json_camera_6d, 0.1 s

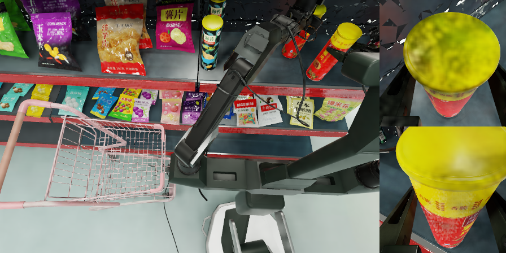R 499 -268 684, -38 -67 63, 92 -37 16, 66. L 434 -396 737, 66 -46 59, 70 67 -26, 67. Camera 693, -1 -41 -91
{"right": {"position": [0.499, -0.268, 0.684], "rotation": [-0.124, -0.642, -0.757, 0.916, -0.367, 0.161], "gripper": 0.066}, "left": {"position": [0.434, -0.396, 0.737], "rotation": [0.276, -0.589, -0.759, 0.697, 0.667, -0.264], "gripper": 0.067}}

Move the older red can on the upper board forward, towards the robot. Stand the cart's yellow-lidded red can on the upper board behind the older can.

{"right": {"position": [0.499, -0.268, 0.684], "rotation": [-0.124, -0.642, -0.757, 0.916, -0.367, 0.161], "gripper": 0.026}, "left": {"position": [0.434, -0.396, 0.737], "rotation": [0.275, -0.589, -0.760, 0.697, 0.667, -0.264], "gripper": 0.027}}
